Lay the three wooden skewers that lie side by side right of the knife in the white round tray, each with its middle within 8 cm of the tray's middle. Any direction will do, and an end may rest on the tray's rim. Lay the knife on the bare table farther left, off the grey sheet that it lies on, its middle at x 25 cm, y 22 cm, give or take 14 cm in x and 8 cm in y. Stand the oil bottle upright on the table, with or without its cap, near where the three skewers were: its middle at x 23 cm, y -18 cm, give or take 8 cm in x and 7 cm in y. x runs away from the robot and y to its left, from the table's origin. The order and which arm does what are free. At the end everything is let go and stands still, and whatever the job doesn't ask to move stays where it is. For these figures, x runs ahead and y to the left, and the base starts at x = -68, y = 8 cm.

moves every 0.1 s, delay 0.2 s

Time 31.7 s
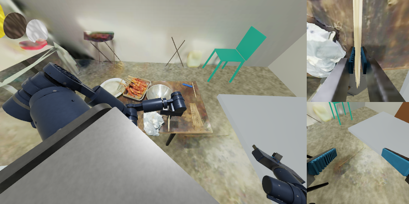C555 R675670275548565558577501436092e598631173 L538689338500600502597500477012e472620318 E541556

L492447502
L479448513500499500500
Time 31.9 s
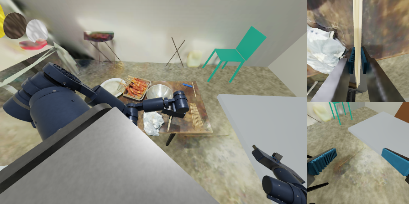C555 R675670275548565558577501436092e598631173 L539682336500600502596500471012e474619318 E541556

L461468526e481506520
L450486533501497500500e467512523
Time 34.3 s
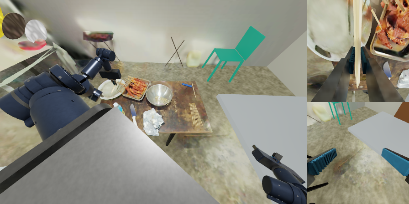C555 R675670275548565558577501436092e598631173 L410670418500600503600500492011e398604350 E541556

L469535522
L486543512
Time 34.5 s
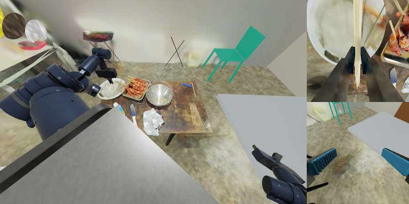C555 R675670275548565558577501436092e598631174 L399675425500600503600500494011e397599354 E541556

L497541504
L501533502
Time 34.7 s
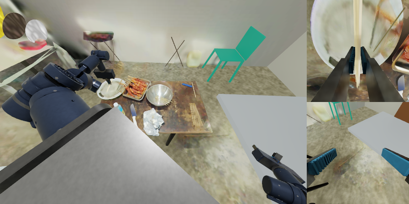C555 R675670275548565558577501436092e598631174 L393683429499600504600501496011e400595359 E541556

L502523502
L502514502e512496512
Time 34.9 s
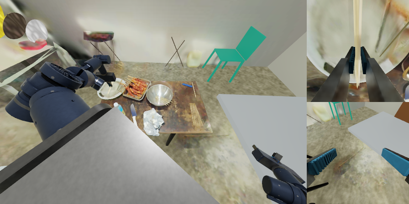C555 R675670275548565558577501436092e598631173 L392693429499600503600501496011e406592363 E541556

L502507502500500499517
L501504501500500500517
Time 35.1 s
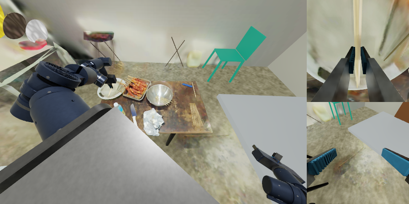C555 R675669275549565558576501435092e598632173 L393696430500600504600501496011e409590366 E541556

L501500501500500500505
hold
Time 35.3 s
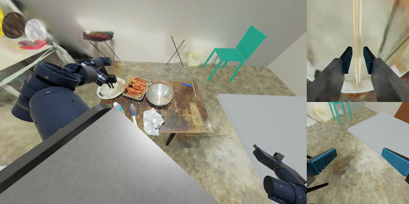C556 R666670271549565558576501435092e588633170 L385697429500600504600500495029e402591365 E541556

hold
hold
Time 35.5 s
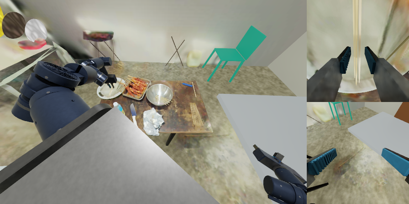C556 R666670271549565558576501435092e588633170 L386697429500600504600500495029e402590365 E541556

hold
hold
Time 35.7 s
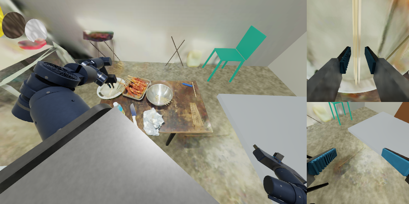C556 R666670271549565558576501435092e588633170 L386697429500600504600500495029e402590365 E541556

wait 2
L500489500
L500478499
R500498500 L510478494499502497500
L501472490502502499500
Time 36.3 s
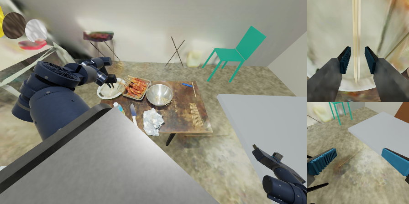C555 R675668276549565559577501436092e598629173 L393692430500600503600500496029e409588365 E541556

R500504500 L489463479503502501500
R500505500 L497470461510511494514
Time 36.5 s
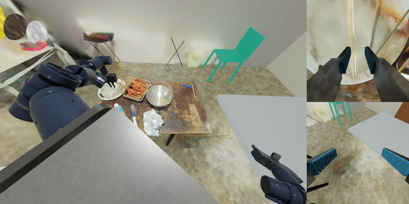C556 R670672271549565558576501435092e593632170 L392690426503600505600498494029e398597355 E541556

R500504500 L499486467510510494514
R500502500 L497491455512512493500
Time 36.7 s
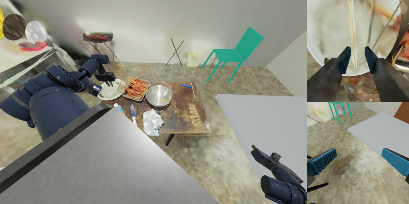C556 R670672272549565559577501436092e593632170 L391682420508599513599494486039e390605343 E541556

L506486443519520488511
L505491429520520486511
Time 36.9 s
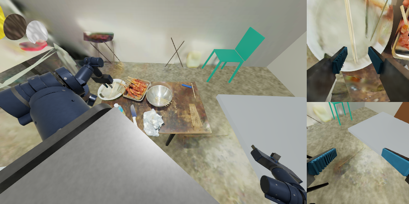C556 R670672272548565559577501436092e593632170 L391680413514597521597491476043e384613327 E541556

L507491429520519486513
L509490430520519486510
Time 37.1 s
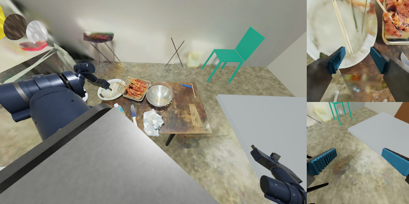C556 R670672272549565559577501436092e593632170 L393677398529590532590486458054e382619307 E541556

L511490431520520485514
L513490432520520485511
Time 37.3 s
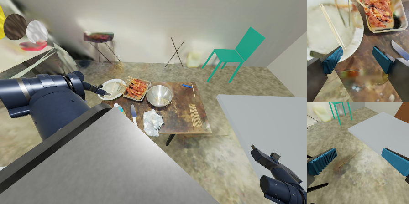C556 R670672272549565559577501436092e593632170 L395675383544581540580485442064e383621289 E541556

L514491437519518486512
L514491442518518486509
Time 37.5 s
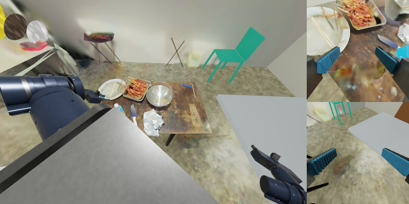C556 R670672272549565559577501436092e593632170 L398673369559568543567488427075e384620276 E541556

L513493453515515488509
L511494463512511491506
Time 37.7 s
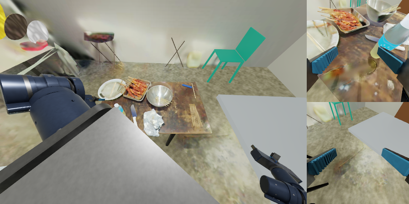C556 R670672272549565559577501436092e593632170 L401671356571555543555493417084e386618269 E541556

L508496475508508494500
L505498483504505496500
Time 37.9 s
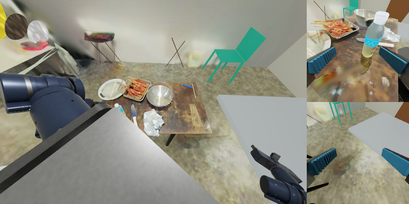C556 R670672272549565559577501436092e593632170 L404670348579546541547498412090e386618267 E541556

L502499492502502498500
L501499498
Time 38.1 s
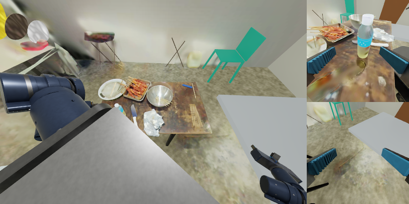C556 R670672272549565559577501436092e593632170 L405669345581543540544499410090e386618266 E541556

hold
hold
